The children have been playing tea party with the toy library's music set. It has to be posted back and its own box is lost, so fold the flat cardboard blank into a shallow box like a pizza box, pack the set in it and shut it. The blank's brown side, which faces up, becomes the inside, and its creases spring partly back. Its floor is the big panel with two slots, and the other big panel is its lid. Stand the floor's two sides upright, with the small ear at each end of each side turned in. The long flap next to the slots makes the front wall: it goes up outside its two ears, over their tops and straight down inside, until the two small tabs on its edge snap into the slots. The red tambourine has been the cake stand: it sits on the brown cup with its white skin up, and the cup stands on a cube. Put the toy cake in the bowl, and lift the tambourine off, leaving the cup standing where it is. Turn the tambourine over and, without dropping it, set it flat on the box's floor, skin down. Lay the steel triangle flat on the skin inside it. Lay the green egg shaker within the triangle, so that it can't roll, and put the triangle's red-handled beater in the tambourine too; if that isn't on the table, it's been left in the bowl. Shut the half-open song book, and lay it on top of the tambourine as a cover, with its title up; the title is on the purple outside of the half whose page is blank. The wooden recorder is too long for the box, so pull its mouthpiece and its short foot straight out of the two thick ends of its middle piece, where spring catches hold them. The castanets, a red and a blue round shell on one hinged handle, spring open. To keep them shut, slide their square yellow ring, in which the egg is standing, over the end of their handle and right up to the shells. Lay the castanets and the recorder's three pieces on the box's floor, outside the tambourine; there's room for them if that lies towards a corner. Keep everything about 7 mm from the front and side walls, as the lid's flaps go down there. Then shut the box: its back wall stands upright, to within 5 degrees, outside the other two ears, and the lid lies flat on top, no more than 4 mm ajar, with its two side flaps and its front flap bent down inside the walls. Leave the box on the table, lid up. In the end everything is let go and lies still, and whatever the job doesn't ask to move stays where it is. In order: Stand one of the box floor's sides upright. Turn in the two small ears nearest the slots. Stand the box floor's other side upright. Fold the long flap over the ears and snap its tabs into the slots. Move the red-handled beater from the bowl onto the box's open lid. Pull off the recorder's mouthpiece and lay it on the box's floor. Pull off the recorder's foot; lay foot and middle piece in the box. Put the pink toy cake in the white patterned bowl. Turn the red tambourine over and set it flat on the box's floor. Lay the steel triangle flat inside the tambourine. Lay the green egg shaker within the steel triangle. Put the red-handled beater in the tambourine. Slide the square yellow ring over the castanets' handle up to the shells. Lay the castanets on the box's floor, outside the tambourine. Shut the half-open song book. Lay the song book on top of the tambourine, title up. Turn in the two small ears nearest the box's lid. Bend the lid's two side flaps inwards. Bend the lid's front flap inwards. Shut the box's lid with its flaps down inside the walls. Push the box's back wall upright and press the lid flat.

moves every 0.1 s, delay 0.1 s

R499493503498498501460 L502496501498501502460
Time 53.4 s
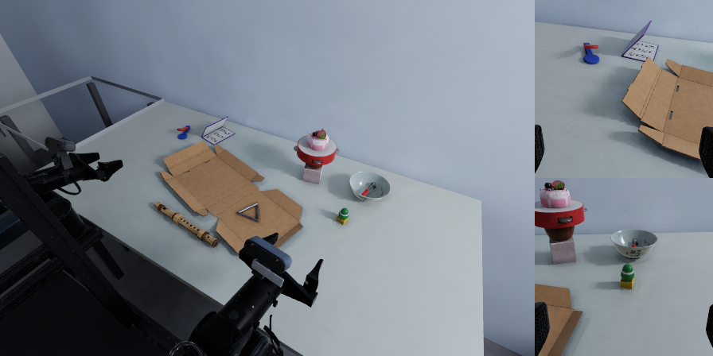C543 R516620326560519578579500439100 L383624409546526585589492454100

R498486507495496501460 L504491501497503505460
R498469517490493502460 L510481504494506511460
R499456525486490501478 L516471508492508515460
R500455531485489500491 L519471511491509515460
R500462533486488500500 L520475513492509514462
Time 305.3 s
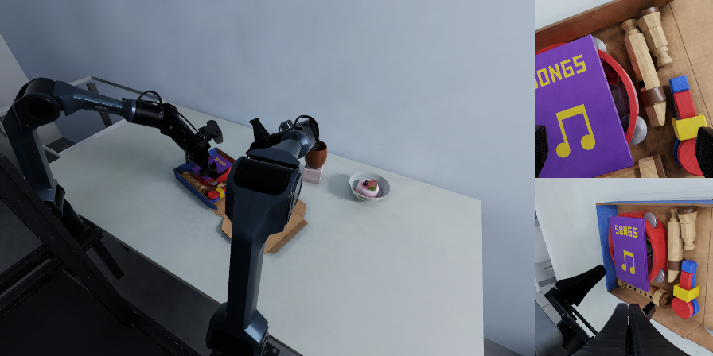C543 R489621409443563553541577451000 L456641417531591528539514409095

R509523523505490485500 L501498472497515507500
R510526524506489484500 L501499470497516508500
R508522521505490486500 L501499474497514507500
R508526521505490486500 L500500472496515507500
R509528524505489484500 L499502469496517507500
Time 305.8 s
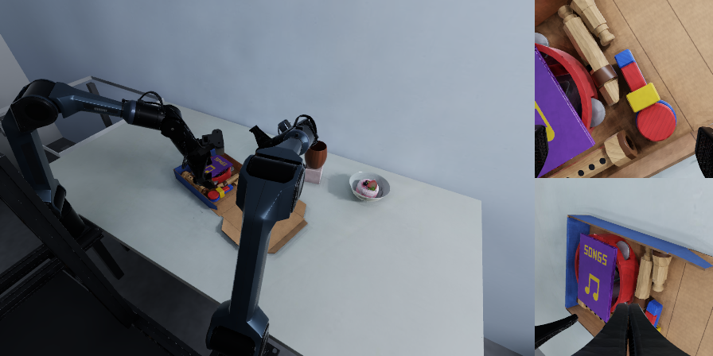C543 R492631416447570548559571461000 L457641406527594519517515403095

R508523521505490486500 L499502473496514506500
R508525521505490486500 L499505471495516506500
R508524520505490486500 L498507471495516506500
R507522519505490487500 L498508472495515506500
R505516514505492490500 L497508474496514506500
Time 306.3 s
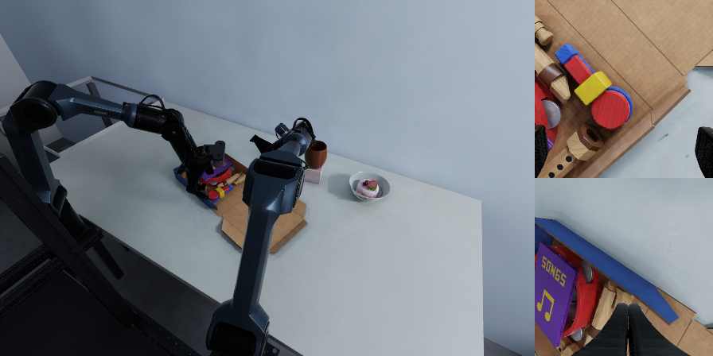C543 R495643423453577543575561473000 L456643395523597510494511401095

R503510511504495493500 L497508477496512505500
R502505509504496494500 L497507480496510504500
R501503509503497495500 L497506483496508504500
R501501508503498495500 L496506485496507504500
R501501507503498496500 L496505488497505504500
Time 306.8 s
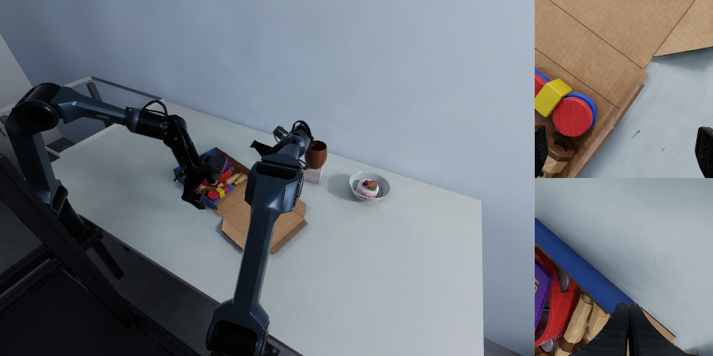C543 R497647425455579542579557478000 L456646389519598504480508402095

R500499505503499497500 L496504489497505503500
R500498505503499498500 L496504488497505503500
R500498505503500498500 L496504488497505503500
R500498505502500498500 L496504488497504503500
R499498504 L496504491497503503500
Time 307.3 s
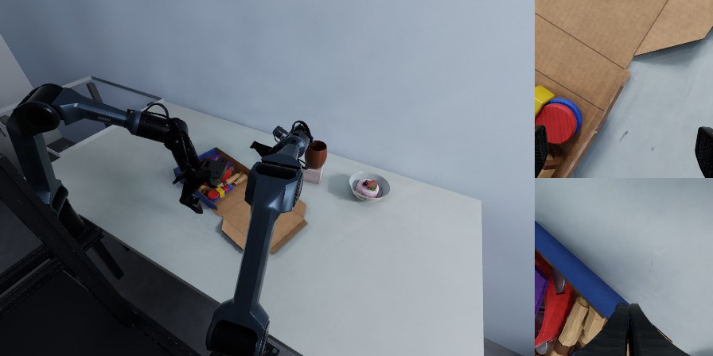C543 R497648426456579543580556479000 L456647386518598502474507404095

R499498502 L496503494497502502500
L496502495497501502500
L496502496498500502500
L495502496498500502500
L496502497
